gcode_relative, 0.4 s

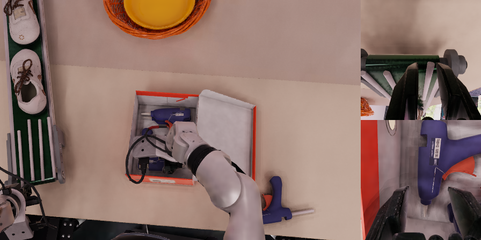R 288 31 45, -12 20 -97, 98 15 -9, 42. L 172 342 76, 43 15 -89, -34 94 -1, 16. Camera 78 -32 1002, 32 5 -95, 14 -99 0

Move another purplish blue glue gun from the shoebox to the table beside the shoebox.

T1 G91 G1 X-1.7 Y1.9 Z-17.2 A0.4 B0.2 C0.0 S42.5
T2 G91 G1 X0.0 Y-0.7 Z-0.5 A0.1 B0.0 C0.1 S16.5
